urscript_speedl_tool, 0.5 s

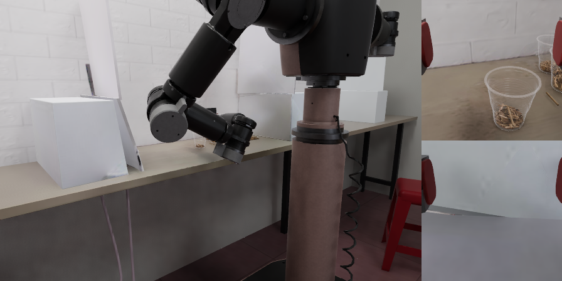R 387 -53 1454, -20 95 23, 61 31 -73, 106. L -56 133 1157, -37 9 93, 93 2 37, 106. Camera 258, 0 19 98, 100 0 0

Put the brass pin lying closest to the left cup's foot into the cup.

speedl(in_tool([0.000, 0.000, 0.000, 0.00, 0.00, 0.00]), a=5) # right
rq_move(0) # right
speedl(in_tool([0.006, -0.018, -0.027, 0.00, 0.00, 0.00]), a=5) # left
rq_move(0) # left
